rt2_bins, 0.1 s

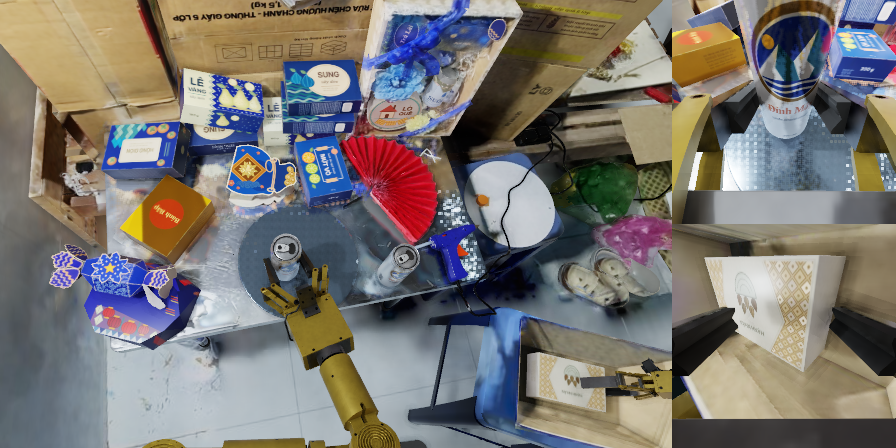R 287 -469 -89, 5 65 -76, -24 -73 -65, 90. L 587 184 75, 83 24 -50, 28 -96 0, 51. Camera 353 207 850, 36 -15 -92, -11 -99 12

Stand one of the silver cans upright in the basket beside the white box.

0 128 128 128 128 128 128 0 126 126 139 128 128 128 125
